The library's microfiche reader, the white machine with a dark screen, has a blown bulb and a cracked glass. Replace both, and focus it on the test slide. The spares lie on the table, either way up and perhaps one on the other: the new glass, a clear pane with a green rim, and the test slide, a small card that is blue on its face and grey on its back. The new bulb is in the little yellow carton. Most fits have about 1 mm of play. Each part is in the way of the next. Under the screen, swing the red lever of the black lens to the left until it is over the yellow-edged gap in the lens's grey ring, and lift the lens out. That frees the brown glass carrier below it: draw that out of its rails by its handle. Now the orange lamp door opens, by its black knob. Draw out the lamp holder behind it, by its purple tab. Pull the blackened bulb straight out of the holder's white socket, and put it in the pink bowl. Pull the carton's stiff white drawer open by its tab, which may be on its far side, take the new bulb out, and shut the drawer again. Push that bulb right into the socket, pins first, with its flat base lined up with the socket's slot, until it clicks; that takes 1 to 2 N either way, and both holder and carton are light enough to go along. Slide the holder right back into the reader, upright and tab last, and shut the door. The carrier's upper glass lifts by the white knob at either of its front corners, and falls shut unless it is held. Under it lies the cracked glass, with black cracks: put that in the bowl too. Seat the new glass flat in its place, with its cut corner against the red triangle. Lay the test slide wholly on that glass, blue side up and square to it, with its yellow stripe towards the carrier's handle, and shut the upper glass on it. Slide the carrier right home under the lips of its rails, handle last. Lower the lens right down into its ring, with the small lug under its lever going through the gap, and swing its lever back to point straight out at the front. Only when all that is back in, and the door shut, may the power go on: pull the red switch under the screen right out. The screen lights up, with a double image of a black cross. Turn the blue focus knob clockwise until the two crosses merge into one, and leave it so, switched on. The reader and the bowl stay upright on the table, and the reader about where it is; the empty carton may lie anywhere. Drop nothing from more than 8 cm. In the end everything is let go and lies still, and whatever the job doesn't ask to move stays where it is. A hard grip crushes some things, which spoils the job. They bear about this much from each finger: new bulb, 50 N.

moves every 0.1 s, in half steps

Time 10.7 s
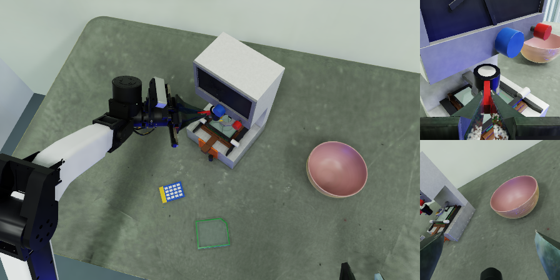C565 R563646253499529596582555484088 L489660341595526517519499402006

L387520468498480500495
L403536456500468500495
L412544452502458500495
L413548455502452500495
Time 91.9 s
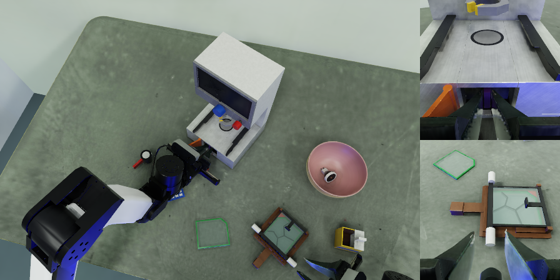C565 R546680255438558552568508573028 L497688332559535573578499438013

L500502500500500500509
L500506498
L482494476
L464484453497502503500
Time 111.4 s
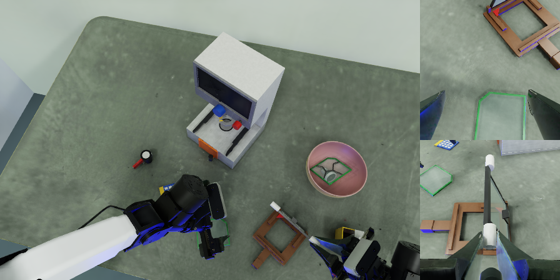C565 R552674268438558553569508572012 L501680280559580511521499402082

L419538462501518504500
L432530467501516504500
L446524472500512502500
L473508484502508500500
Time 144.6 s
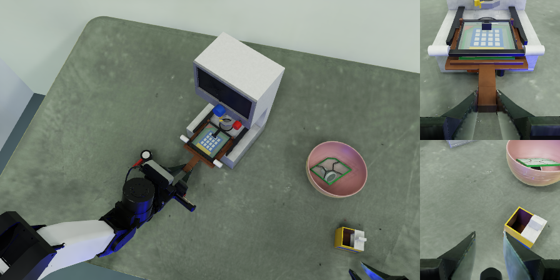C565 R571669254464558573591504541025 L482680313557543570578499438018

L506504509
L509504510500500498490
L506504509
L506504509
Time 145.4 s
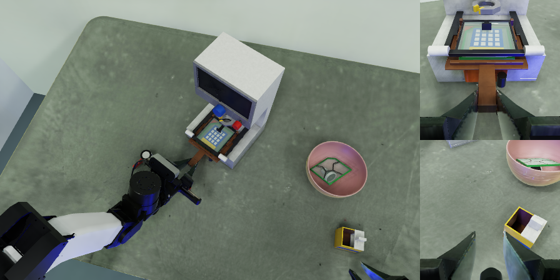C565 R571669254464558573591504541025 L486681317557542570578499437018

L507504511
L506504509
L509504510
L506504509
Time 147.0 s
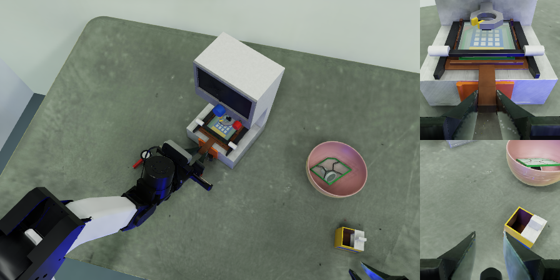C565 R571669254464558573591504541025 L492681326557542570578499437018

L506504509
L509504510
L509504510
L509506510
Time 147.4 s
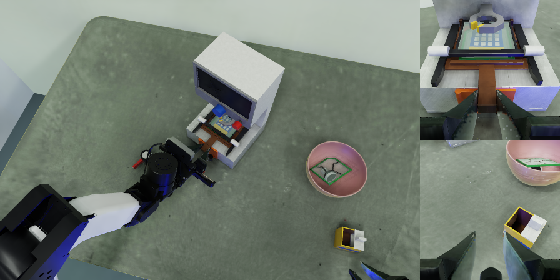C565 R571669254464558573591504541025 L494681327557542570578499437018

L509506510
L500500500
L500500500
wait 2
L500500502500500500515
L500500500500500500515
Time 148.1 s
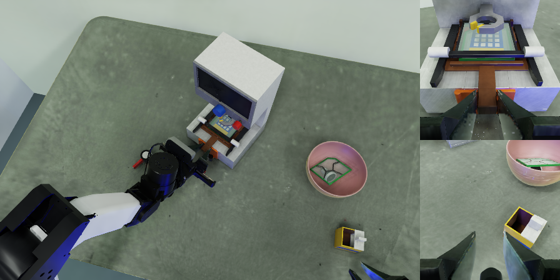C565 R571669254464558573591504541025 L494680328557541571578499437025

L500502500500500500512
L494518493495500503500
L479500474495500503500
L462478456495500503500
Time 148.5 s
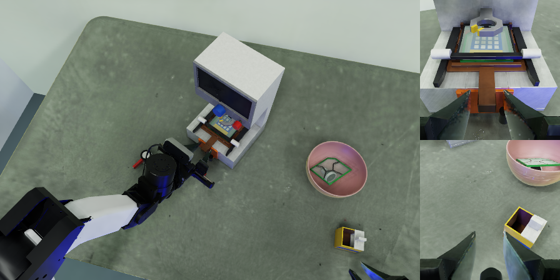C565 R571669254464558573591504541025 L492678325557541571578499437032

L436458458500502500492
L413458466505504497492
L394484470505506497500
L390496471507508494500
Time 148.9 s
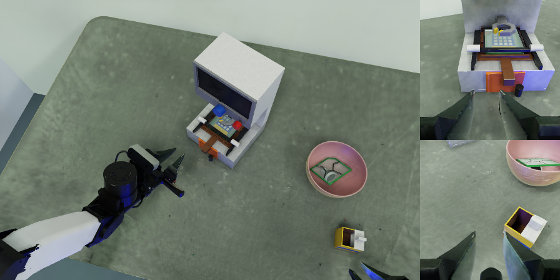C565 R571669254464558573591504541025 L474672319559538571577498436024

L391512473507508494500
L393518475509508494500
L399532473511510493500
L403542474510510491500
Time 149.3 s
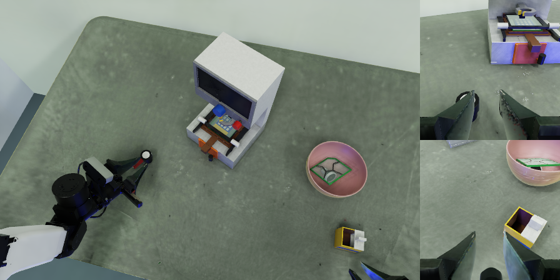C565 R571669254464558573591504541025 L451678315563532571575497434024

L424542477511510493500
L446536482511510495500
L476518487508508498500
L494504493
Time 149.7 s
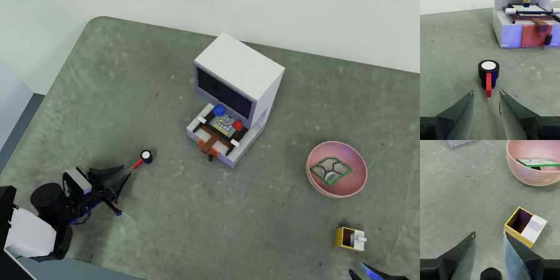C565 R571669254464558573591504541025 L442684313566527570573498431024

L503500495
L501504496
L501504496
L501504496
L501502496
L499502496
hold
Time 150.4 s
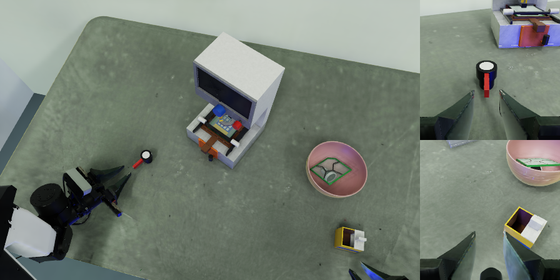C565 R571669254464558573591504541025 L442684313567527569572498431024

hold
hold
L511508512
L520516524500498498500
L519516528
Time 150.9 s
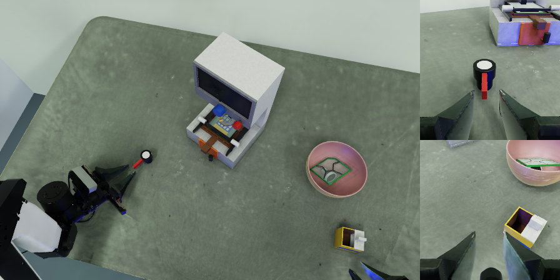C565 R571669254464558573591504541025 L445686315568527568572498430024

L514510525
L514506523
L515508521
L510506514
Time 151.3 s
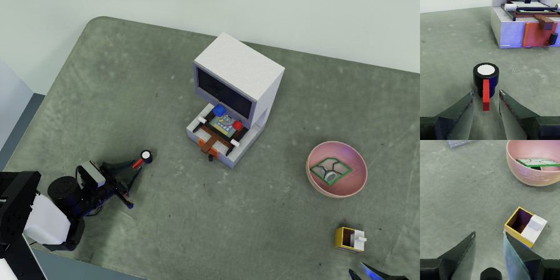C565 R571669254464558573591504541025 L448688318567527569572498431024

L501502506
L499498504
hold
hold
hold
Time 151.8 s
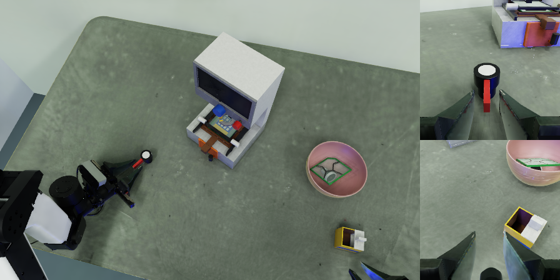C565 R571669254464558573591504541025 L448688319567527569572498431024

hold
hold
hold
L500500500502500500476
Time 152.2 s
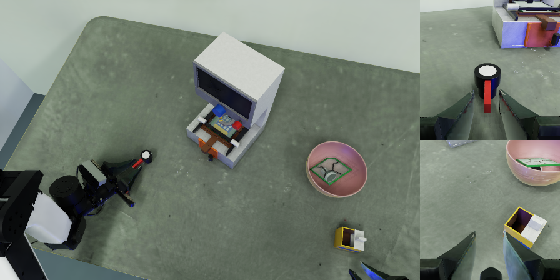C565 R571669254464558573591504541025 L448688319567527570573498431017

L500500500502500500476
L500502500500500500490
L500502500500500500495
L500502498498500500495
L500502498498500500495
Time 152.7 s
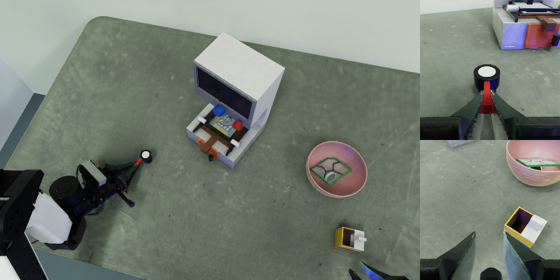C565 R571669254464558573591504541025 L448688319567526570573498431006

L505470503498502500495
L510438506500506500495
L541430523502522500495
L569444537498538500495
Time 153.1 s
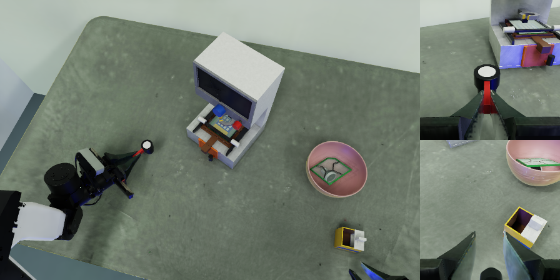C565 R571669254464558573591504541025 L452677324572526565567498426006

L582454540496546501495
L583454537498550500495
L582452540500548500495
L582454540498548500495
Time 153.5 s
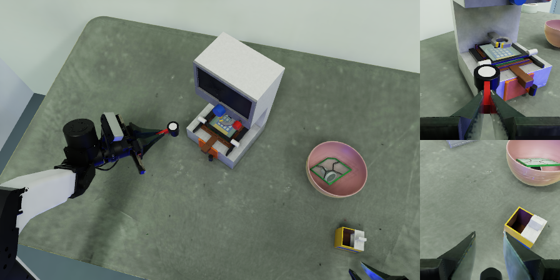C565 R571669254464558573591504541025 L468667333588526540542498409006

L576458533498546500495
L567462529498542500495
L562476520498530500495
L561484512500520500495
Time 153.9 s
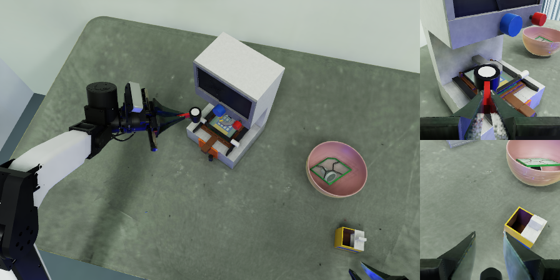C565 R571669254464558573591504541025 L481661340594527520522498402006

L562492508500512498495
L562494508500506498495
L537496507
L512494507
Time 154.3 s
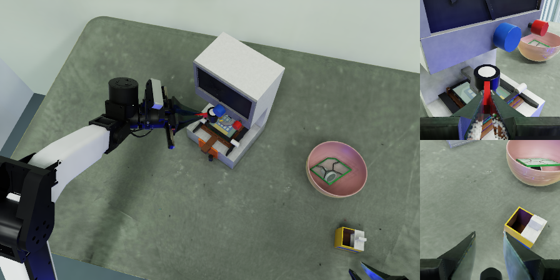C565 R571669254464558573591504541025 L491661340595527516517496402006

L500494508
L499494506
L499494504
L499494504
L500496502
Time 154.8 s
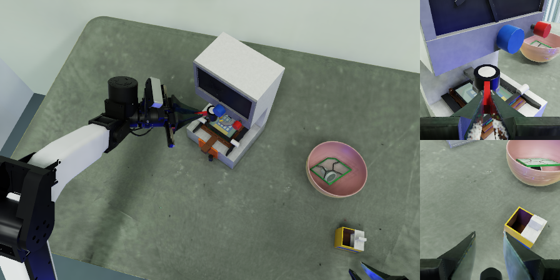C565 R571669254464558573591504541025 L491660341595527517518497402006

hold
hold
hold
L521496503502502500495
L539494507502504501495
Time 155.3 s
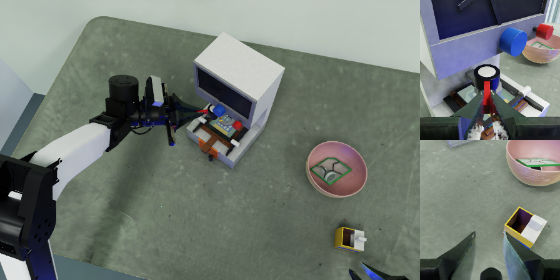C565 R571669254464558573591504541025 L492659342595526516518498402006

L546498509
L547506505
L528520504
L509524504
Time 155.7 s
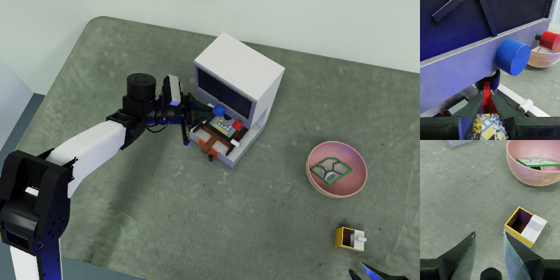C565 R571669254464558573591504541025 L500661342595527514515498401006

L498516507
L497508503
L499506502
L499506502
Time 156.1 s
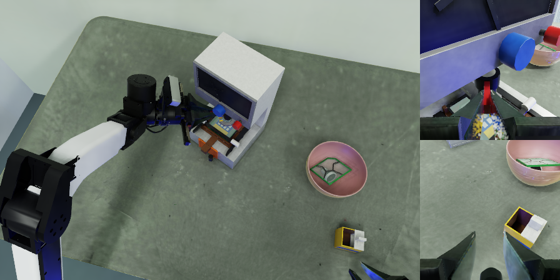C565 R571669254464558573591504541025 L500662343595526515515499401006

L498506500
L498506500
L498504500
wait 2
L500510500
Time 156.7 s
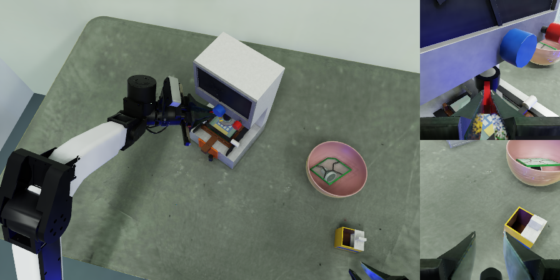C565 R571669254464558573591504541025 L500662343595527515516499401006

L500520500
L500524500
L500520500
L500516500
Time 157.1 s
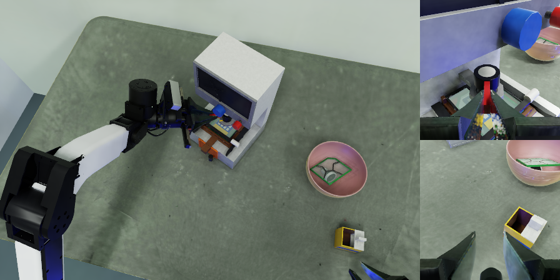C565 R571669254464558573591504541025 L500666343595527515516499401006

L502514500
L502516500
L500516500
L500512500
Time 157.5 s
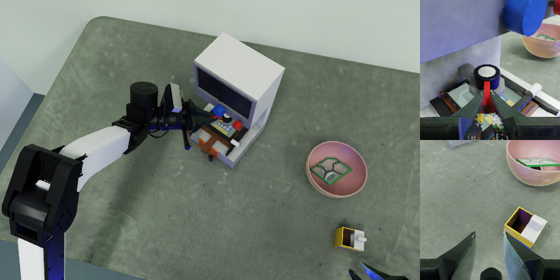C565 R571669254464558573591504541025 L500669343595527515516499401006

L500506500
L500506500
L500506500
L501506498
L500504500
